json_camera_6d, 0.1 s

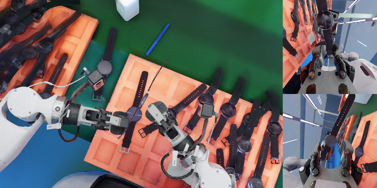R 27 33 1028, -63 -77 2, 7 -3 100, 65. L -43 73 1004, 98 18 2, 5 -21 -98, 18. Camera 1181, 0 -19 -98
{"right": {"position": [0.027, 0.033, 1.028], "rotation": [0.770, -0.634, -0.072, 0.070, -0.029, 0.997], "gripper": 0.065}, "left": {"position": [-0.043, 0.073, 1.004], "rotation": [0.168, -0.962, 0.216, 0.053, -0.210, -0.976], "gripper": 0.018}}

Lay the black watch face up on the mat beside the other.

{"right": {"position": [0.011, 0.017, 1.028], "rotation": [0.769, -0.636, -0.064, 0.063, -0.024, 0.998], "gripper": 0.066}, "left": {"position": [-0.043, 0.073, 1.004], "rotation": [0.167, -0.962, 0.216, 0.052, -0.211, -0.976], "gripper": 0.005}}
